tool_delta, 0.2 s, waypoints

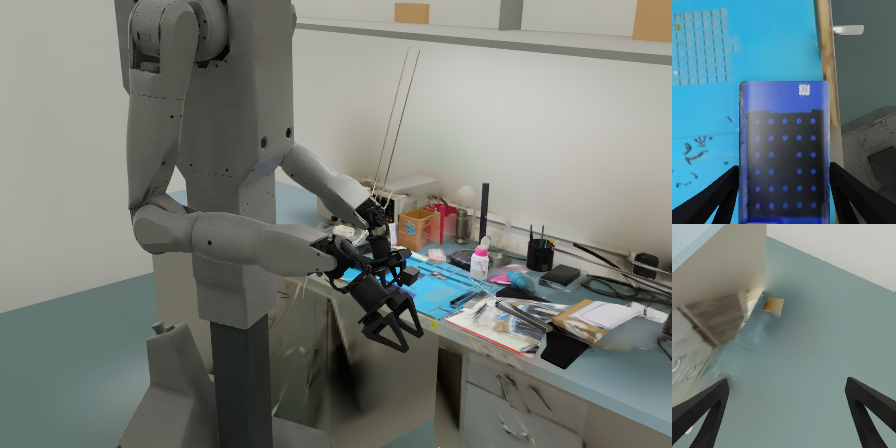R 142 653 1148, 67 62 -41, -43 -13 -90, 89. L 163 855 1810, 28 91 -29, -76 2 -65, 67. Base. Camera 879, 0 34 94, 100 0 0

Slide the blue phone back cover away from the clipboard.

L495501501500500500495 B500500500
